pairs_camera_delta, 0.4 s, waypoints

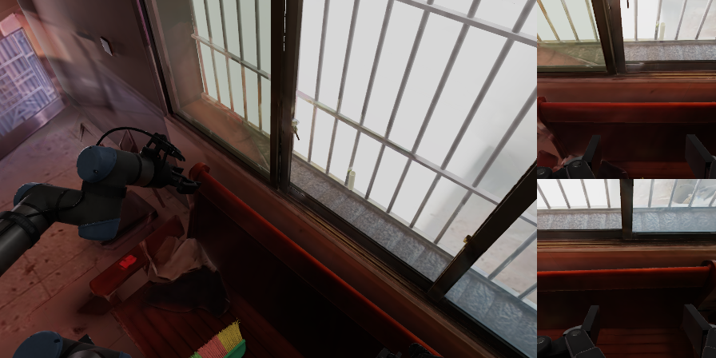R 281 371 685, 45 13 88, 73 52 -45, 71. L -221 -2 996, 44 9 89, 74 53 -42, 71. Camera 1359, 0 -65 -76

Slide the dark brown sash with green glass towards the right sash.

R: position x=+57 y=-41 z=+114 rotation rx=+7.4 ry=+5.7 rz=-4.6 grip=-17 | L: position x=+86 y=-30 z=+106 rotation rx=+7.5 ry=+4.4 rz=-5.6 grip=-20
